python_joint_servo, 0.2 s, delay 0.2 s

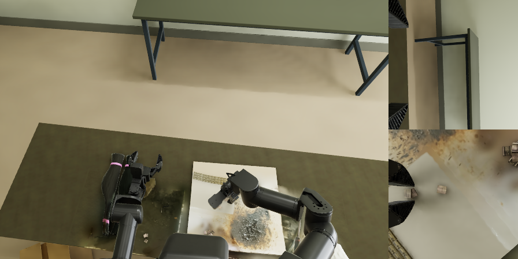R joints -60 -44 94 -100 22 21 66, 392 -168 50, 0 0 -100, 76 65 0, 22. L joints -2 10 -4 -91 7 12 -4, 594 224 148, 96 -14 -26, -15 -99 -1, 105. Camera 27 4 1374, 50 0 -87, 0 -100 1
right.servo_j([-1.056, -0.768, 1.644, -1.745, 0.379, 0.361, 1.152])
right.gripper.move(0.022)
left.servo_j([-0.035, 0.172, -0.064, -1.582, 0.126, 0.207, -0.075])
left.gripper.move(0.105)

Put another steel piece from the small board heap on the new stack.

right.servo_j([-1.051, -0.760, 1.650, -1.731, 0.384, 0.352, 1.143])
right.gripper.move(0.023)
